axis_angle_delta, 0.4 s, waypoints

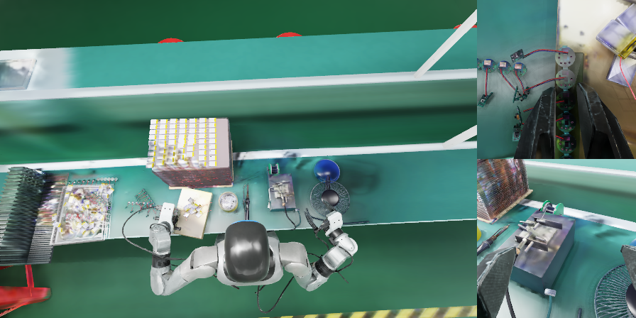R 164 -274 184, 87 41 -27, 42 -91 -4, 82. L 173 311 58, 49 -10 -87, -20 -98 0, 14. Camera 17 19 1101, 37 0 -93, -4 -100 -2

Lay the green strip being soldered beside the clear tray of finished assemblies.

right position: 0.5 1.9 -0.4; rotation: -0.33 0.27 0.90 4.5; gripper: 3.2
left position: -0.1 0.7 2.1; rotation: -0.04 0.91 0.41 0.1; gripper: 0.9
